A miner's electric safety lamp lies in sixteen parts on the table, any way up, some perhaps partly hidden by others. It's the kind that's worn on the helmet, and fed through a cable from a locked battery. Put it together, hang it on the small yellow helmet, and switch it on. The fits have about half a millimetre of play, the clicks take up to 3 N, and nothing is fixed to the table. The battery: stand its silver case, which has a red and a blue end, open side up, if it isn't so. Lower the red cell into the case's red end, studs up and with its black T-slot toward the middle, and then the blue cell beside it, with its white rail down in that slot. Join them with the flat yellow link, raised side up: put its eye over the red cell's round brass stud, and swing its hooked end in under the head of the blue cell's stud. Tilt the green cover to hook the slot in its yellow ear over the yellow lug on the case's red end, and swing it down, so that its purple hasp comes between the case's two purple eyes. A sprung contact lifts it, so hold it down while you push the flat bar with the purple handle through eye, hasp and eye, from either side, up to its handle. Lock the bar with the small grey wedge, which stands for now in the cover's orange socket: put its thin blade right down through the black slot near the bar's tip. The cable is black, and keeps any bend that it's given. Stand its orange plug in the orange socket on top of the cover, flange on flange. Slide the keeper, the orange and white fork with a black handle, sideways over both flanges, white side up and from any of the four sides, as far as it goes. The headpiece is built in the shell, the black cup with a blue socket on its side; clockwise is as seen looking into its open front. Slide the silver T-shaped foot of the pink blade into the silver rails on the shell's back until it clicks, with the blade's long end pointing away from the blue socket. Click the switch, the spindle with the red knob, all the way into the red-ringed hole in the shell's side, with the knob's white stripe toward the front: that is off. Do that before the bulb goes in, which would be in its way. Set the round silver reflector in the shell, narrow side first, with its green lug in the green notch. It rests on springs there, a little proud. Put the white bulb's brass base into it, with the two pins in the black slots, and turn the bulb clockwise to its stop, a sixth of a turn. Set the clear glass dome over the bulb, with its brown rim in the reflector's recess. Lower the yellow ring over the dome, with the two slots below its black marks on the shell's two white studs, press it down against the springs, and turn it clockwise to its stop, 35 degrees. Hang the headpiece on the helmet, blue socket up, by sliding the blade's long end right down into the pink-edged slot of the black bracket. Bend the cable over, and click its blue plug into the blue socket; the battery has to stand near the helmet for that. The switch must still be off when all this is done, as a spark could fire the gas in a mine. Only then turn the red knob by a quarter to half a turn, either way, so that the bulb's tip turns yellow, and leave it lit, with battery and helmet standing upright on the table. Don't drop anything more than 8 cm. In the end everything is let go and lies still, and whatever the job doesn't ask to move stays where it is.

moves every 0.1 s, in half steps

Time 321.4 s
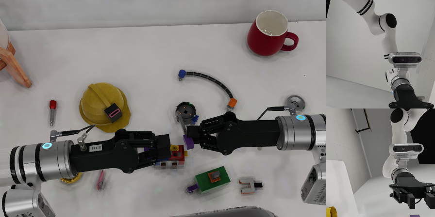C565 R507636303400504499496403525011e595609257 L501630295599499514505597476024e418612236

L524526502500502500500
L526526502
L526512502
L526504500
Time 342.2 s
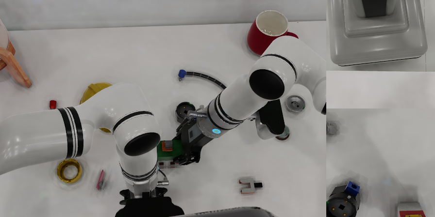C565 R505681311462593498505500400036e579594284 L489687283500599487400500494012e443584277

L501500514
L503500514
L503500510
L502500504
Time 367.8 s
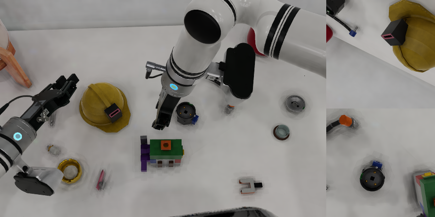C565 R495665324478597503482499402035e558576295 L449660344538528588417553519028e423617222

R530504526498522496500 L459492545503484514500
R536508531500526494500 L452484554503482516500e490492527
R524506520500516496500 L474486534503492510500
R528518522500516496500 L466496533499490512500
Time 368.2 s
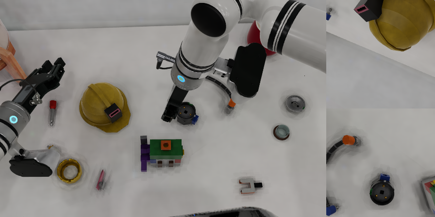C565 R501667329481598505468499405035e558576295 L441659352527530592412546510028e421615226

R536534531498526494500 L451508540493484519500
R536536529498526494500 L453504540494484521500
R530544524500522494500 L454510531490488525500
R528554526500522494500 L452522526482488527500
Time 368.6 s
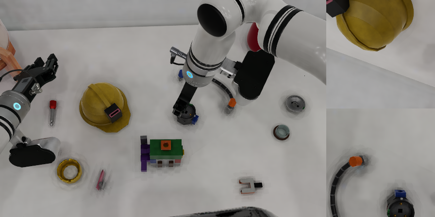C565 R508675335487599507452500412035e556578294 L434665357513542590406535497028e411606236

R519540517500516496500 L450504524490492523500
R502514504500506500500 L459502517485494519500
L480538496471498520500
L487534491469500520500e504422580
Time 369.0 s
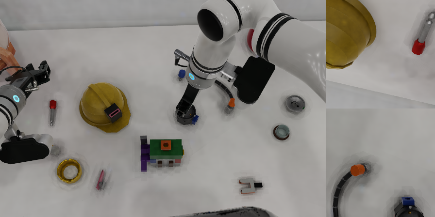C565 R510678336488599507448500415035e553580293 L428671357503557582402518490028e405589253

L493530486471504518500
L510534473471508512500
L512520479475508510500
L513512483481508507500
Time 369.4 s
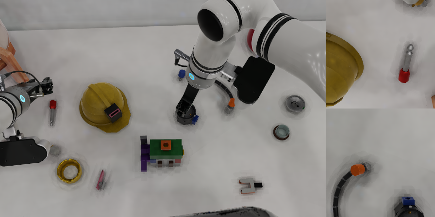C565 R510678336488599507448500415035e553580293 L429678351500573568401507492028e409578264

L512502495490506505500e507490510
L510504493492504503500e500500500
L504516480488500501500
L507514483490504503500
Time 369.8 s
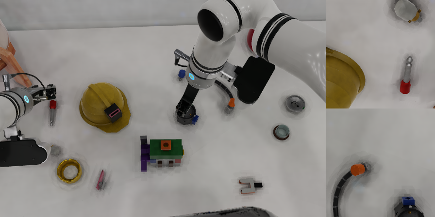C565 R510678336488599507448500415035e553580293 L430681348500578563400504495028e411575267

L510504493494506502500
L503506492494504502500
L504504494492504503500
L504506494492502503500
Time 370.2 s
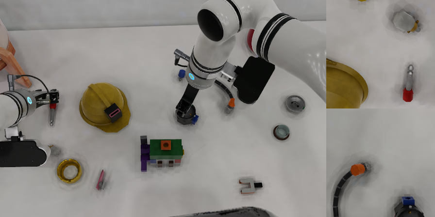C565 R510678336488599507448500415035e553580293 L432682346501581558400502499028e412574269

L504504496494500500500
hold
hold
hold
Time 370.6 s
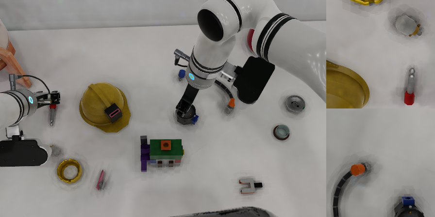C565 R510678336488599507448500415035e553580293 L432683345501582557400502499028e413573269

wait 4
R504504498 L500506498
R508508495 L500510494
R512508497 L499512492
R512508497 L500512494e487528481
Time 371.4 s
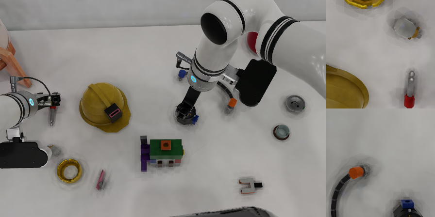C565 R511679335487599507448499414035e555581293 L432684345501582557400501500028e412575268

R512510497 L500512494e486534477
R512510497 L495518486
R512510497 L495516490
R512510497 L500512496
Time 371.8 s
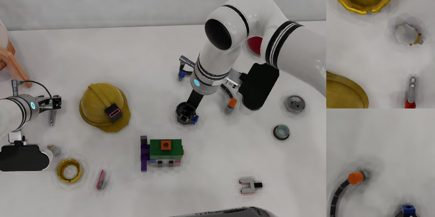C565 R512681335487599507448499414035e557582292 L432686344501582557400502499028e411580265

R512508497 L500512496e495528480
R512508497 L502512498e494532478
R512510495 L495520492
R512510497 L498516494
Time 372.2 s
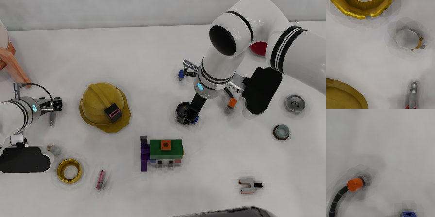C565 R514683334487599507448499415035e559583292 L432688344501582557400502499028e411584263

R512510497 L500512502
R512510497 L500514504
R510508497 L500510504e505520492
R510510497 L504508506e505522492
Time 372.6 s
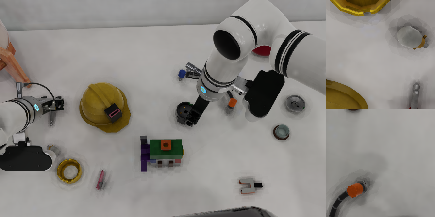C565 R515684333487599508448500414035e561584292 L432690345501582557400501500028e412586263

R512512495 L498516502
R511514491 L498514502
R500500500500500500500 L500500500
R500500500 L500500500
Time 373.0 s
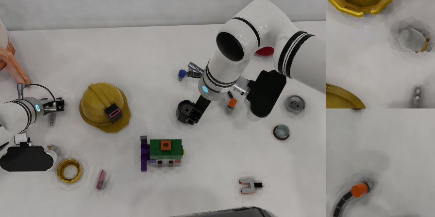C565 R516684334487599509448501415035e562584292 L432692346501582557400502499028e413588263

hold
hold
hold
hold
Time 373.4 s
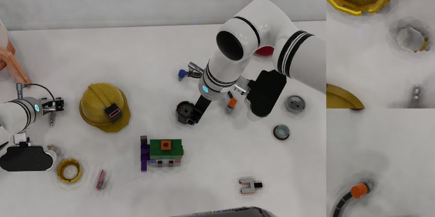C565 R516685334487599508448500415035e561584292 L432692346501582557400502499028e413588263

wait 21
R506500498500498500500 L502500500
R510502493500494498500 L506502498
R514502495 L506502498500502502500
R514506495500496498500 L504500500
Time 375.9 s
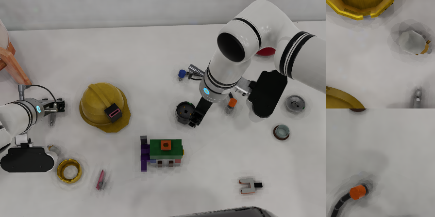C565 R516685333487599508451500413035e562584292 L432692345501582557400501500028e414589262

R514510495498496496500
R512508497
R502508498 Le499508492
R498512500 Le499510492
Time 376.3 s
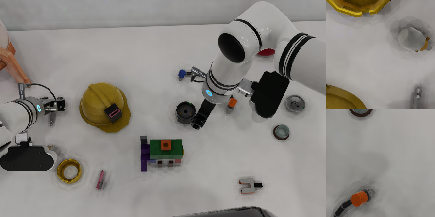C565 R518687332489599506452500412035e561585292 L432692346501582557400501500028e414589262

R498512502 L500504496
R496512500 L500500500
R496514500
R496512500
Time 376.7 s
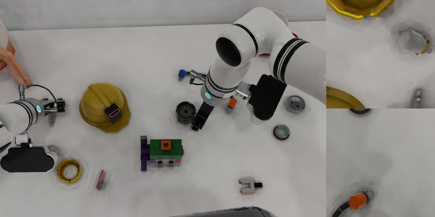C565 R518689332489599506452500412035e559586291 L432692345501582557400501500028e414590262

R496510502
R494512502
R494512502
R496506500
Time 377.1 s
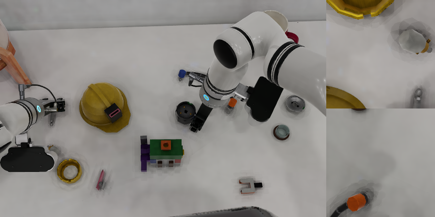C565 R518691333489599506452500412035e557587290 L432692345501582557400501500028e413590262

hold
hold
hold
hold
R500500502502500502473 L500500500500500500479
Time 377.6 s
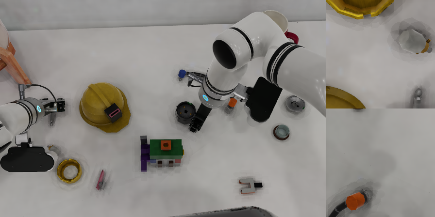C565 R517691333488599507452500412030e557587290 L432692345501582557400501500024e413590262

R500500502500500500473 L500500500500500500479
R504500502500498498483 L500500500500500500488
R502500500500500500491 L500500500500500500493
R500500498500500500491 L500500500500500500493
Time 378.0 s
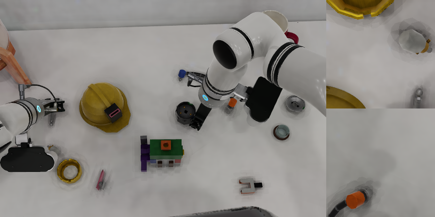C565 R517691333488599507452500412018e557587290 L432692345501582557400501500014e413590261

R502500502500500500491 L500500500500500500493
hold
hold
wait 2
R500474498 L502474500
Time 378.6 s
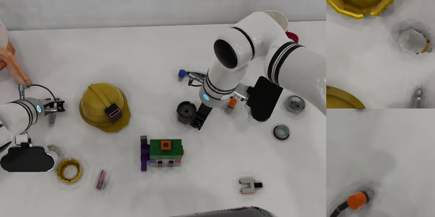C565 R517690333488599506452500412018e558587290 L433692345501583556400501500014e413589261

R500450498 L502446500
R499432492500496504490 L517432515507500489490
R497426484498494506490 L536434527513500481490
R490434469495490512490 L546454525514500477490
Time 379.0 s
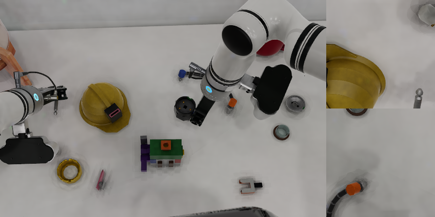C565 R515678329484599505455497411018e567581293 L439680348509579561401511500014e408585260

R485442459495488514490 L546468523514500477490
R487452457495490514490 L542476519510500479490
R482456453493488517490 L549474514510502477490
R480458447491486519490 L553468514510504475490
